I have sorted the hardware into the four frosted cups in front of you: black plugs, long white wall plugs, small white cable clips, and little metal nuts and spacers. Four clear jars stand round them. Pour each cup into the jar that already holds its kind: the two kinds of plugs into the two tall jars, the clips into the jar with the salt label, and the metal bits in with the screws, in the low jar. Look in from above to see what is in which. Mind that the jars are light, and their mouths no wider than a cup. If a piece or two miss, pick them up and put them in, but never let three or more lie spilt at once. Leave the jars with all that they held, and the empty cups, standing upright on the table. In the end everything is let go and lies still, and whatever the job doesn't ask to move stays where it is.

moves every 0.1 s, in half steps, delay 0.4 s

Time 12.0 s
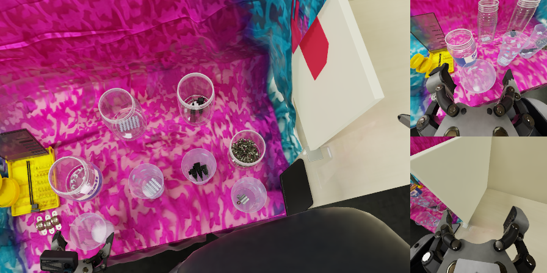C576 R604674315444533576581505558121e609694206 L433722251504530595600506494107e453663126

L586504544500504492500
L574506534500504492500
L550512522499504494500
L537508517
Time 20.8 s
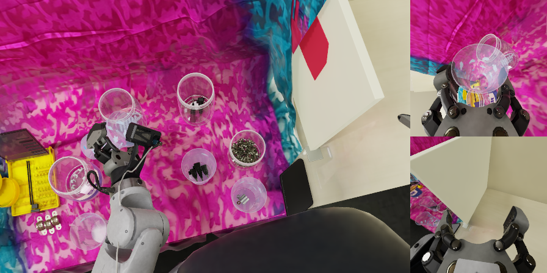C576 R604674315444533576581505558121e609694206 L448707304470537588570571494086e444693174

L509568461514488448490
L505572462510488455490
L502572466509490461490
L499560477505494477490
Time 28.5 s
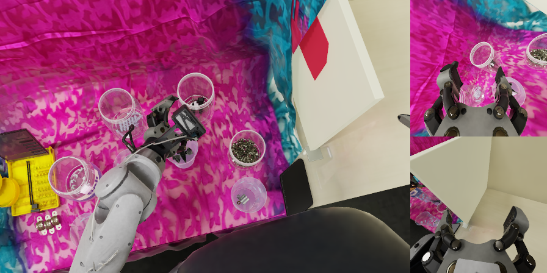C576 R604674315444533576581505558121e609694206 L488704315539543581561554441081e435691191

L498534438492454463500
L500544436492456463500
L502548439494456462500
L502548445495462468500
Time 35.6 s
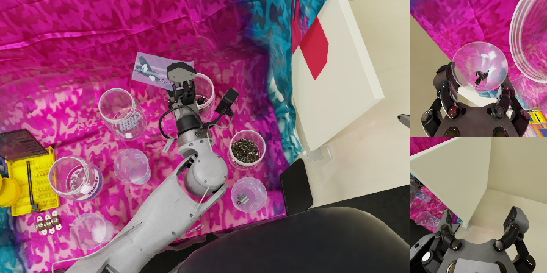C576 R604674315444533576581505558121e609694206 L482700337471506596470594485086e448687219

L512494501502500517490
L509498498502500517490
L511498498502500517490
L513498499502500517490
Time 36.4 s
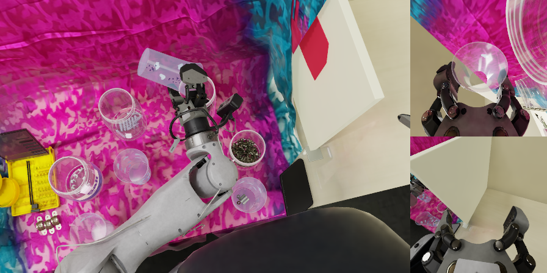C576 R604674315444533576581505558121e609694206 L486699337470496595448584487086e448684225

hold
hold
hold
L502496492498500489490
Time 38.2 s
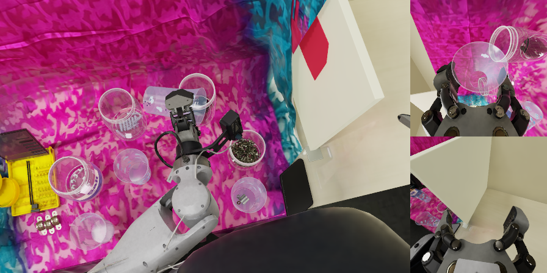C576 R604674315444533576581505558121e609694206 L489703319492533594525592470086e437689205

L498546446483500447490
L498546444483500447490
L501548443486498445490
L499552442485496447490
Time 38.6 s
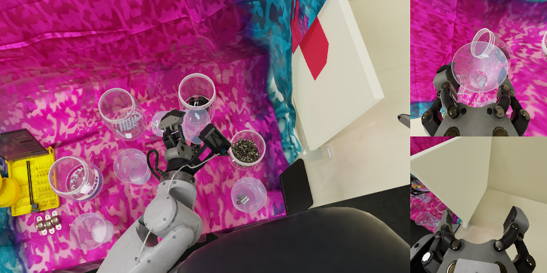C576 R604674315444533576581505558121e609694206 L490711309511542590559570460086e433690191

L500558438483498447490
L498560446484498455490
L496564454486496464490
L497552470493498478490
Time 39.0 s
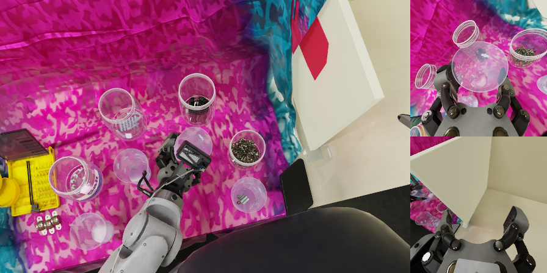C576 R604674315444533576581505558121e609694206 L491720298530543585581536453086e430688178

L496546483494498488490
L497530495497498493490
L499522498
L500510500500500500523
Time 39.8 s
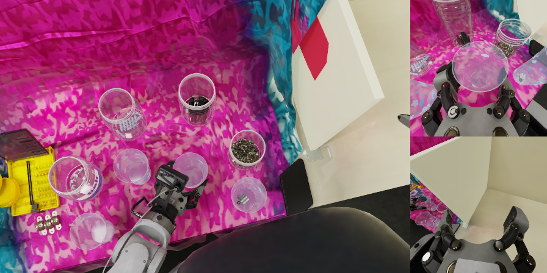C576 R604674315444533576581505558121e609694206 L491737286543539581588501453089e431687168

hold
L496480489
L491462477
L494442464504500501500
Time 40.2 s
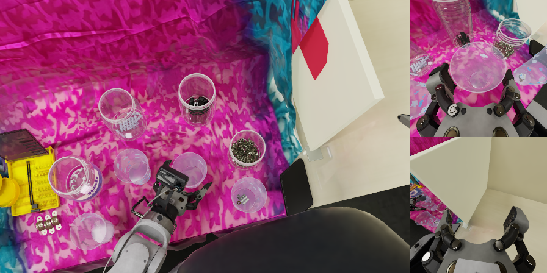C576 R604674315444533576581505558121e609694206 L491737286543539581588501453107e431687167

L498432454506502501500
L527430445511510498500
L546432441513514499500
L585456444512522494500
L612476452511530488500
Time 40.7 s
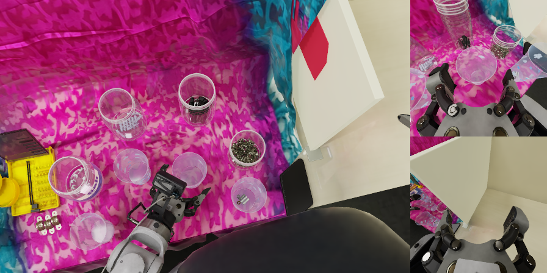C576 R604674315444533576581505558121e609694206 L491728281543538582588502452107e428683163

L607500465507528487500
L587512479504522491500
L562514488504514493500
L543510491503510495500
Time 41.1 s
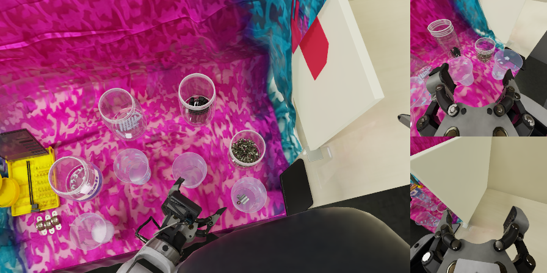C576 R604674315444533576581505558121e609694206 L504717270555530578581505441107e425679158

L522506495500506498500
L506500501
hold
hold
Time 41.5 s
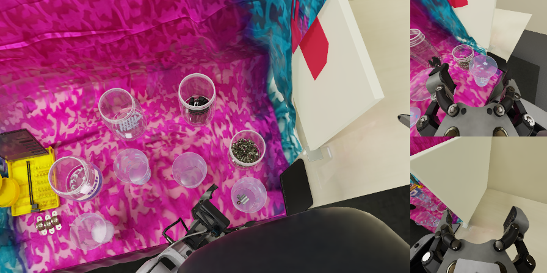C576 R604674315444533576581505558121e609694206 L520719265568523570571502430107e430683161

hold
L508518508
L515536516
L525556524
L530568530
L525558524
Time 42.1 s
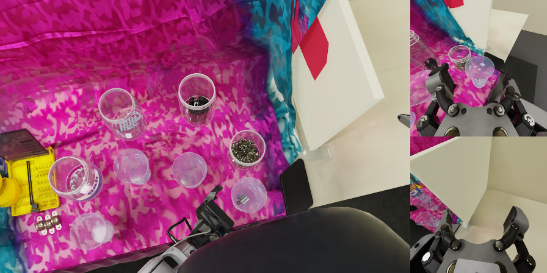C576 R604674315444533576581505558121e609694206 L522720265569523569570502429107e431685162

L518542519
L511526513500500500492
L508518508500500500492
L505508505500500500470
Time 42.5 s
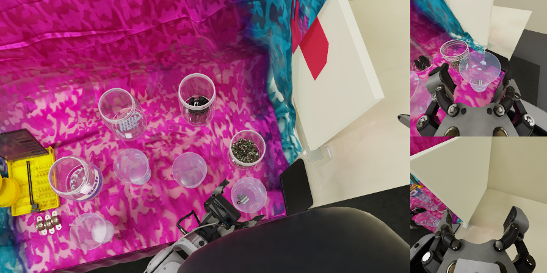C576 R604674315444533576581505558121e609694206 L527731270569523569570502429107e437689167

L503500503500500500474
L502498500500500500485
L500498500500500498489
L500498500500500498489
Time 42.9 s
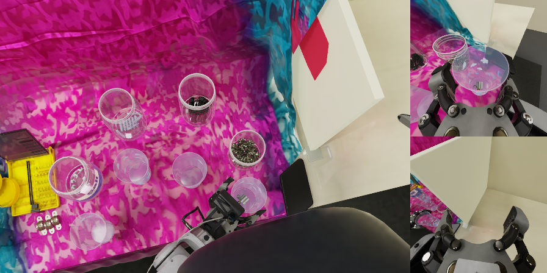C576 R604674315444533576581505558121e609694206 L529737272569523569570502429096e441691171

L500500500502500500489
hold
hold
hold
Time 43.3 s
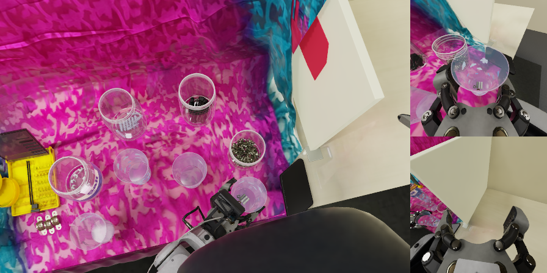C576 R604674315444533576581505558121e609694206 L529737273569523569570501429087e441692171

L500476500
L500454500
L496420509502500511490
L490400518505500522490
L486394534513502534490
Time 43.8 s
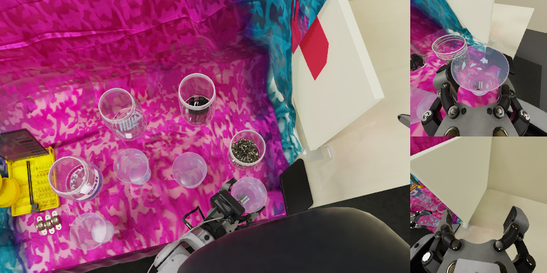C576 R604674315444533576581505558121e609694206 L529736273569523569570502429087e441691171

L482410543512502544490
L484424550514504544490
L487436555516504545490
L483454564514502546490
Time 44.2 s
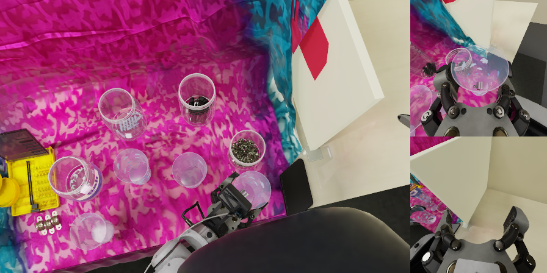C576 R604674315444533576581505558121e609694206 L528721275566531569569512429087e438690171

L484462568514502544490
L478480571514500546490
L472498569512500548490
L465516564512500548490
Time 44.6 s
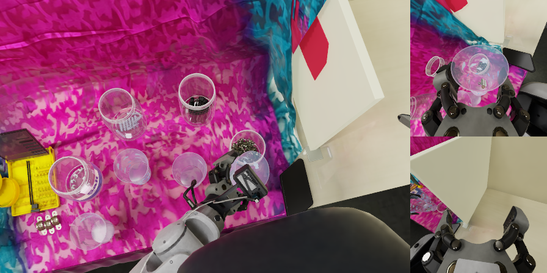C576 R604674315444533576581505558121e609694206 L524709285554546571559540430087e438692183

L460528558510498547490
L460544542506498545490
L462548532505498540490
L469546518501496531490
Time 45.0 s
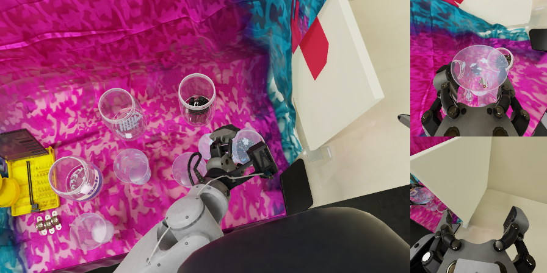C576 R604674315444533576581505558121e609694206 L519707299536555575540564434087e441692199

L479534510501498521490
L491516504502500511490
L496506501
hold
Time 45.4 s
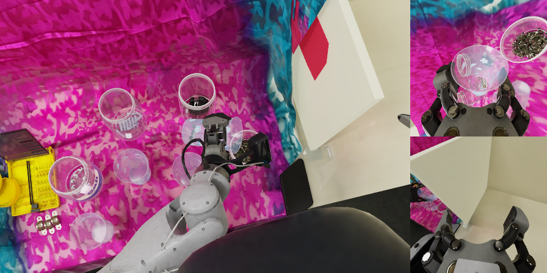C576 R604674315444533576581505558121e609694206 L511715307517560578520576438087e441690207

hold
hold
hold
L502502500502502509490
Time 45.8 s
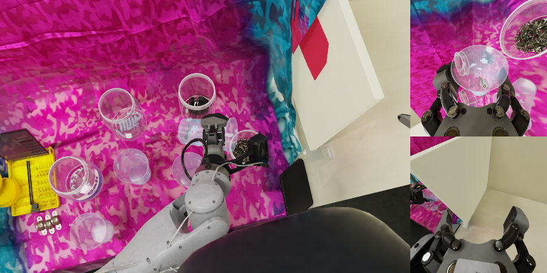C576 R604674315444533576581505558121e609694206 L509719308513560579515577438087e441690208

L508502502504502517490
L520502501508506528490
L527502498510508535490
L529502498512510538490
L529500498512510538490
L523498499512508536490
L523498499511508531490
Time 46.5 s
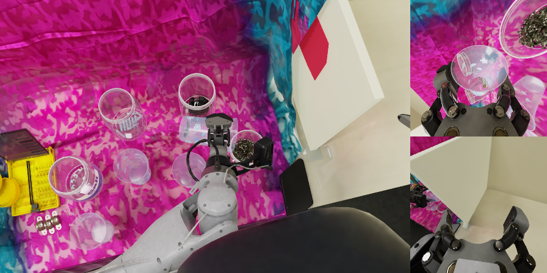C576 R604674315444533576581505558121e609694206 L511719308504558581501581442087e444690211

L519498498511508525490
L515498497510506521490e521504497
L513498497508506520490e522508493
L515502495504506517490
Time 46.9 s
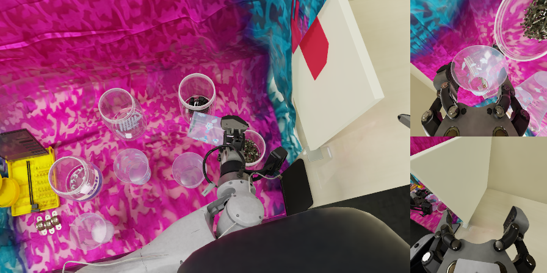C576 R604674315444533576581505558121e609694206 L515719308494550586475583450087e449689216

L515500497506504518490
L513496497508504518490
L515496497508506518490
L513496497508506518490e516504493
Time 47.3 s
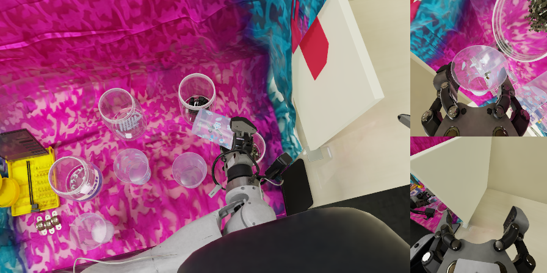C576 R604674315444533576581505558121e609694206 L518719308491543590459581457087e453690216

L513498497508506518490e517506490
L513504495506504518490
L513502495507504516490
L513500497505504513490
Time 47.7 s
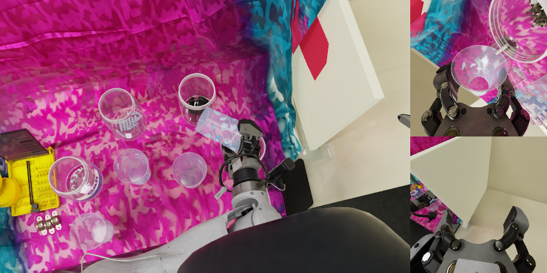C576 R604674315444533576581505558121e609694206 L520718307488536593447577464087e455689218

L506500499503502507490
hold
hold
hold
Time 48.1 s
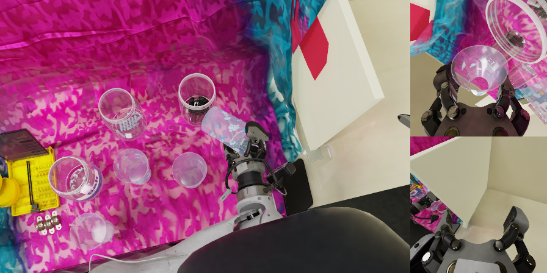C576 R604674315444533576581505558121e609694206 L522718307487530595437571469087e458690217

L503496497496500491490
L506494493492500480490
L507494487488500464490
L506494481482500455490
L505488477479500450490
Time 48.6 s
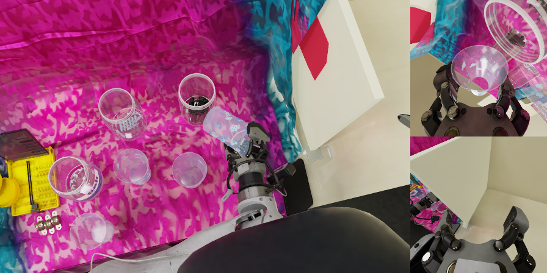C576 R604674315444533576581505558121e609694206 L523718307487529595436571470087e458690217

L505486477480500446490
L506486473480500446490e479514450
L505486470477500448490e482514446
L504486464478498446490
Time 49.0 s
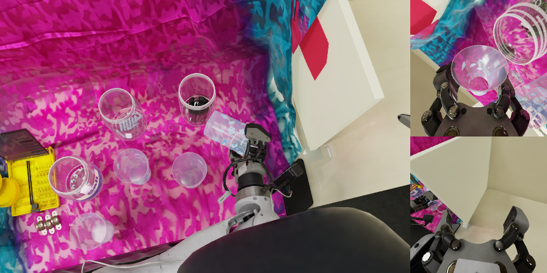C576 R604674315444533576581505558121e609694206 L525716304497541591456582462087e454691213

L500486463480498446490
L502490457477498448490
L498490456477498448490
L501496453480496446490
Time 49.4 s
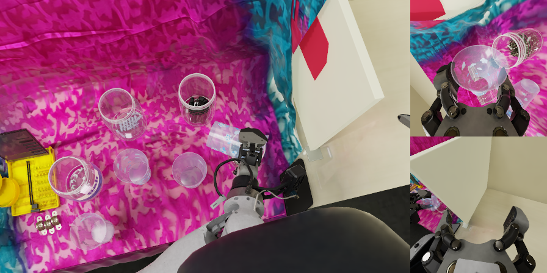C576 R604674315444533576581505558121e609694206 L527713298517552583490585449087e450693204

L497502452479496448490
L499514451477496448490
L498520456479494448490
L499534459481492448490
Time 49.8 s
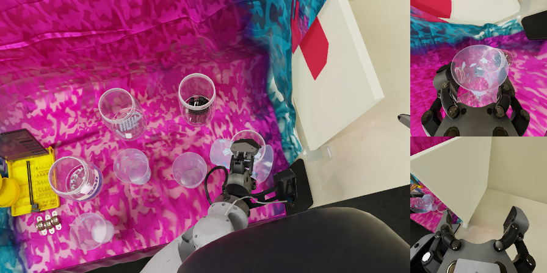C576 R604674315444533576581505558121e609694206 L528710289538554575523573436087e445694192

L498544463481492448490
L497562467481492448490
L496568474481490448490
L497578479483490457490
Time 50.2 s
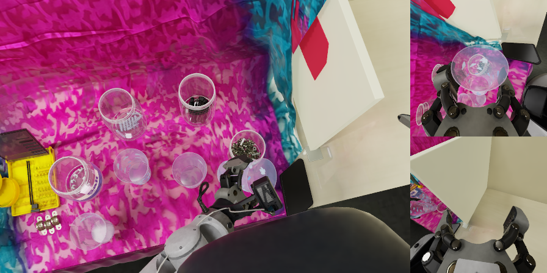C576 R604674315444533576581505558121e609694206 L529712280556545569550548428086e441693179

L497578485486492464490
L498564489491496477490
L497550495496496489490
L500530500497498495490
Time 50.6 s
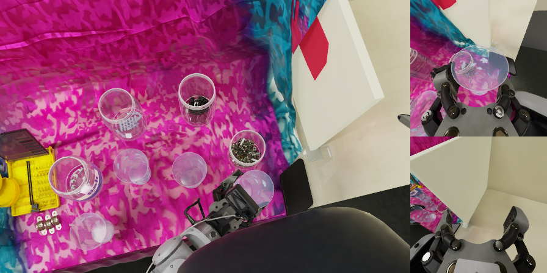C576 R604674315444533576581505558121e609694206 L529723274567529568567516427086e440691169

L500520500
L500506502500500498522
L500502500500500498522
L502500500500500498516
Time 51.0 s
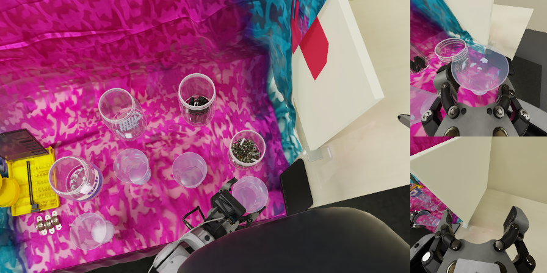C576 R604674315444533576581505558121e609694206 L529735272569523569570502429086e443692168

hold
hold
hold
hold
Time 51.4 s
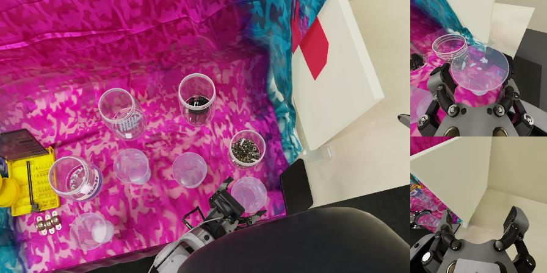C576 R604674315444533576581505558121e609694206 L529737272569523569571502429105e444692168

L495482495
L488466489
L478444479
L474428471
L474428471
L477438476
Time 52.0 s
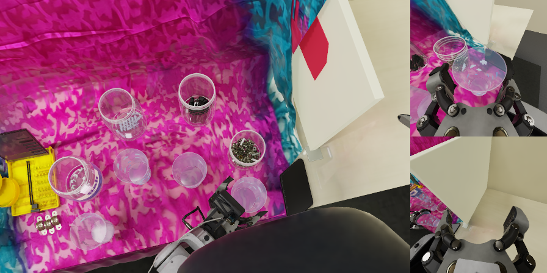C576 R604674315444533576581505558121e609694206 L529734272569522569570501429107e443691167

L482456481
L487470487
L491488494
L496498499
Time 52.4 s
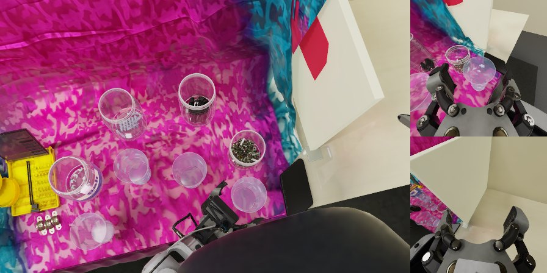C576 R604674315444533576581505558121e609694206 L524720267569522569570501429107e437687161

hold
hold
hold
hold
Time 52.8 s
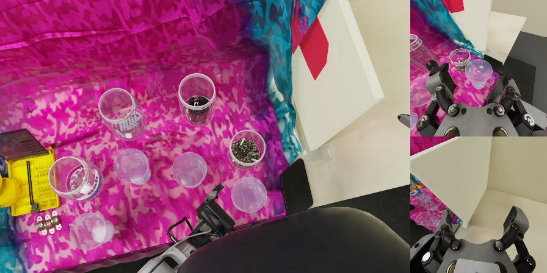C576 R604674315444533576581505558121e609694206 L522715265569522569570501429107e434684158

hold
hold
hold
hold
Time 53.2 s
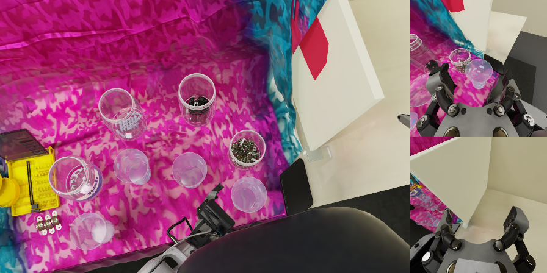C576 R604674315444533576581505558121e609694206 L522715265569522569570501429107e434684158

hold
hold
hold
hold
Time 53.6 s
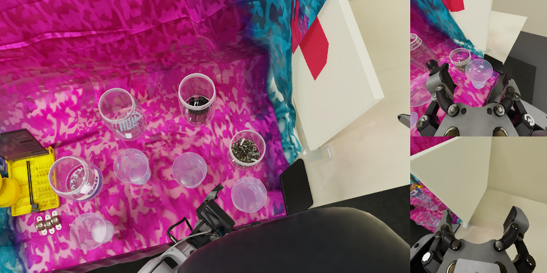C576 R604674315444533576581505558121e609694206 L522715265569522569570501429107e434684158

hold
hold
hold
hold
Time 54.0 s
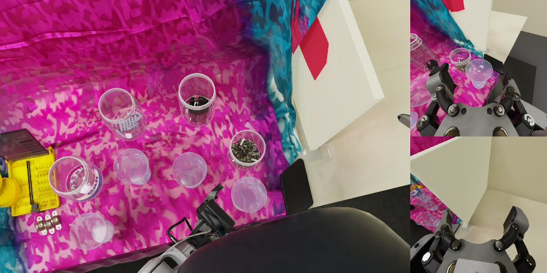C576 R604674315444533576581505558121e609694206 L522715265569523569570501429107e434684158

done
